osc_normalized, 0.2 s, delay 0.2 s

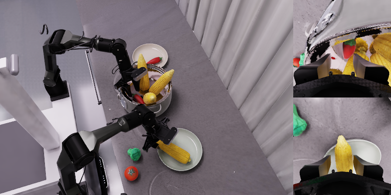R 404 -228 76, 27 -17 -95, 81 58 12, 51. L 362 33 113, 10 -48 -87, 87 47 -16, 43. Camera 216 -600 1073, 17 51 -84, 95 -32 0

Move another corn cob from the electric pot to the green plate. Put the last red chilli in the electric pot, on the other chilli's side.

[0.085, 0.113, 0.182, -0.069, -0.159, 0.095, -0.43, 0.176, 0.048, 0.152, -0.008, -0.089, 0.176, -0.18]
